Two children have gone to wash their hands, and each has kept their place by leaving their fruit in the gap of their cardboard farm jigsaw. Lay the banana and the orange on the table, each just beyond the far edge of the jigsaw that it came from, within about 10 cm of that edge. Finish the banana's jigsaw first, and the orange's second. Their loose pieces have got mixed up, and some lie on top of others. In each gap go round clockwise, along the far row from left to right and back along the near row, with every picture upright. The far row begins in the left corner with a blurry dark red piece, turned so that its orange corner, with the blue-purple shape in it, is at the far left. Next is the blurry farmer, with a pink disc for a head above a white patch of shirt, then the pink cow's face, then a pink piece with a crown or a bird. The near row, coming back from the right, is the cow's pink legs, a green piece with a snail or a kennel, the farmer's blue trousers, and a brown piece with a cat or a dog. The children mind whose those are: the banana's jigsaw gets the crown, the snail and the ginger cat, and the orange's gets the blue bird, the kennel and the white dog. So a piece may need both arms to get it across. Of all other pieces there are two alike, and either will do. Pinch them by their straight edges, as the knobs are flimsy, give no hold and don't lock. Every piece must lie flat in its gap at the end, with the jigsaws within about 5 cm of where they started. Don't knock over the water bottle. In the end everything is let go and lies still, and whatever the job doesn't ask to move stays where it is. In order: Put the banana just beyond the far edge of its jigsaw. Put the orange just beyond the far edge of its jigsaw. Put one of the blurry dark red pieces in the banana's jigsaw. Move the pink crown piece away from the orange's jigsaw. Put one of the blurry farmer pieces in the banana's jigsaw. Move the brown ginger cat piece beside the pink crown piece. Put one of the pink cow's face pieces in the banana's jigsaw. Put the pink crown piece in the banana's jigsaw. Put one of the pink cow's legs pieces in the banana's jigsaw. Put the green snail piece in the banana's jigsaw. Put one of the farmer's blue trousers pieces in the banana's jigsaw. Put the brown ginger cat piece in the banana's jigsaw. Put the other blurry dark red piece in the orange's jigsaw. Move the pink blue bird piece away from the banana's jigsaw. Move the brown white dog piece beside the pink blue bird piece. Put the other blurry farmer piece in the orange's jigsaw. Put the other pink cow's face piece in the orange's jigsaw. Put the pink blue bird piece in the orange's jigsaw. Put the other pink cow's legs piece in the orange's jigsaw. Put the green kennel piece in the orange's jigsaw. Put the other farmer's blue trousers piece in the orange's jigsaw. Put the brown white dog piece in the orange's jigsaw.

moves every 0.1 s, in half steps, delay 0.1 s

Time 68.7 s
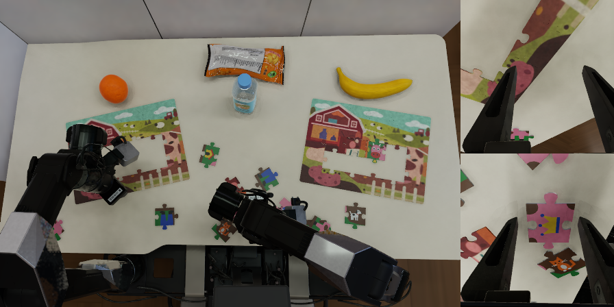C578 R510707252500600500507500400054 L423699272501600499572498431059

R499510496 L489496506
R500504498 L494496503
L498496500
L498496500
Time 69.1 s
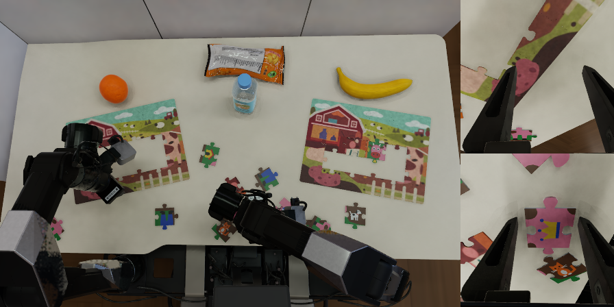C578 R510709252500600500507500400054 L422699272501600499572498431059

L498496500
L498496500
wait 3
R498506498
R498510498
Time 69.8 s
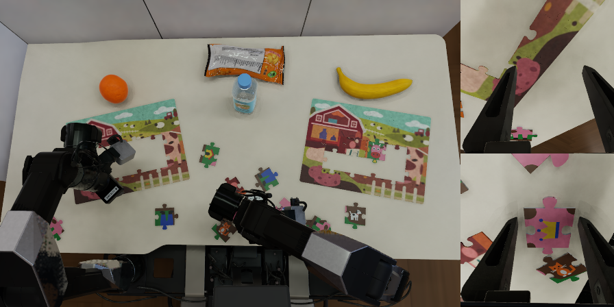C578 R510709252500600500507500400054 L421699272501600499572499431059

R500510498
R502512498
R500514500
R502512500
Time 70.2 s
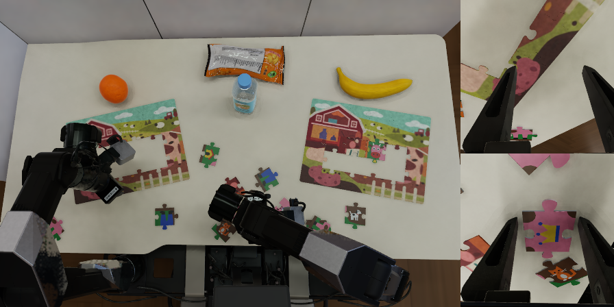C578 R509712252500600500507500400054 L421699272501600499572499431059

R502506500500498500484
R502504500500498500484
R500504502502500500491
R501504504502500498495
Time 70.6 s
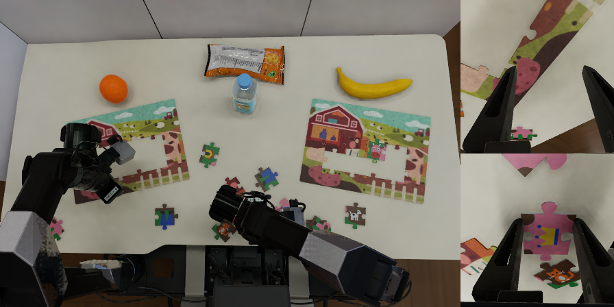C578 R509712251499600499507500400044 L421699272501600499572499431059

R501504504500500498495
R500504502500500498495
R500504502500500500505
R500504502
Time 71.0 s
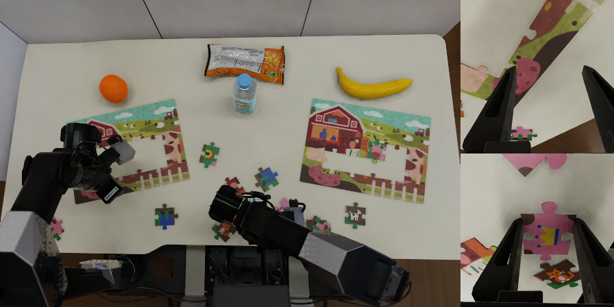C578 R509712251499600500508500400044 L421699272501600499572499431059

R500504502
R500504502
R500504502
R500488502
R500474502
R525460512500502500500
R549450523500504502500
R567458532500508502500
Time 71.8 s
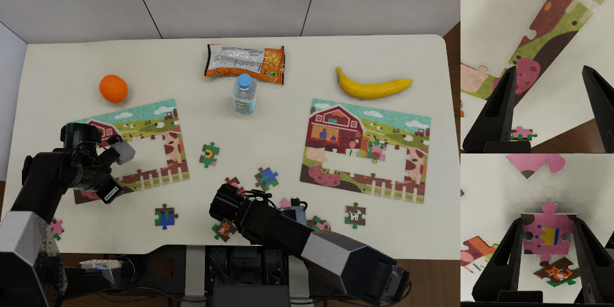C578 R512709252501600499508499400044 L421699272501600499572499431059

R571472532500510502500
R568486528500510500500
R564490529500508500500
R562494527500508502500
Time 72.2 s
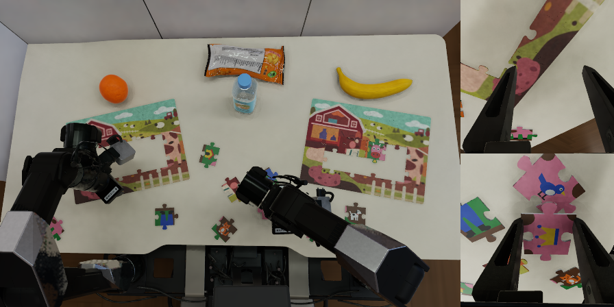C578 R524705258501600499504499400044 L421699272501600499572499431059

R562492527500510502500
R562492525500510502500
R560494526500508502500
R562494525500508502500
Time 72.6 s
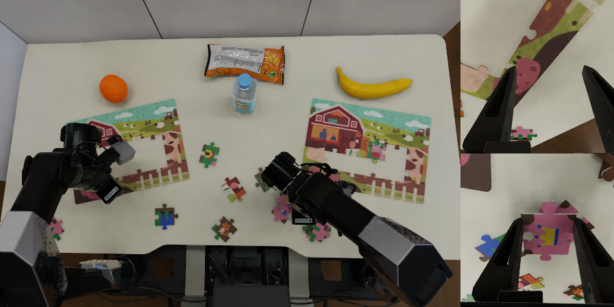C578 R536705263501600499500499400044 L421699272501600499572499431059

R562494525500510502500
R562494525502510502500
R560496526502508502500
R560496526500508502500
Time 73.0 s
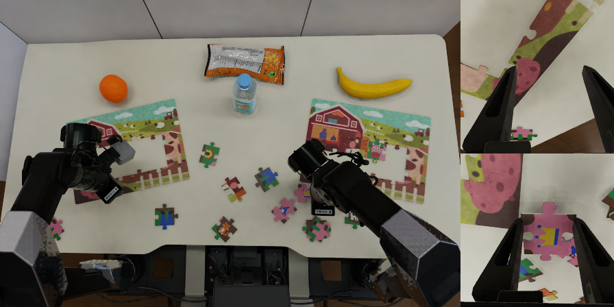C578 R547705268500600499496499400044 L421699272501600499572499431059

R562494525500510502500
R562494525500510502500
R562494525500510502500
R560496526500510500500
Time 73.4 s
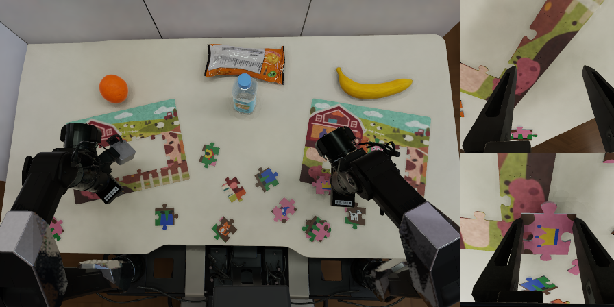C578 R558705273500600499493499400044 L421699272501600499572499431059

R560496526502510500500
R560494526502510502500
R562494525500510502500
R560494526500510502500
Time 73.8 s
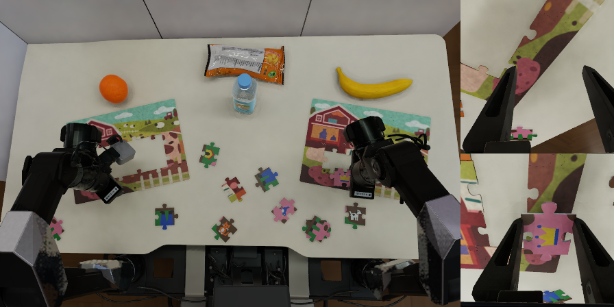C578 R569704277500600499488499401044 L421699272501600499572499431059

R560496528500510502500
R560496526500508502500
R560496526500506502500
R560494526
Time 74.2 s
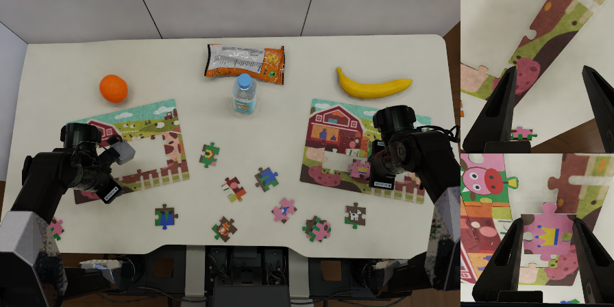C578 R579705282500600499485499401044 L421699272501600499572499431059

R560494526
R560496526
R562496525
R557500524
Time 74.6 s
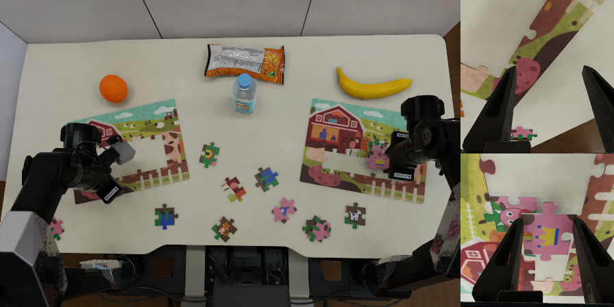C578 R591705287499600499485499401044 L421699272501600499572499431059

R551500521
R535500514
R528502511
R524502510
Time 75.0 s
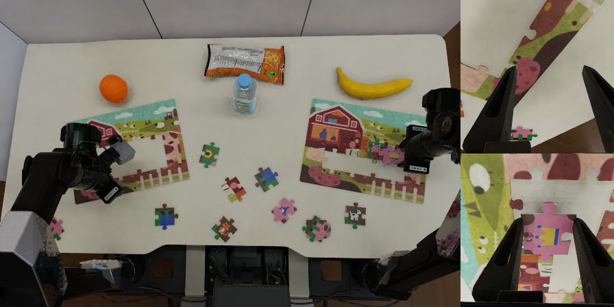C578 R600706291499600499484499401044 L421699272501600499572499431059

R524504508
R515500505
R509502504
R505506503
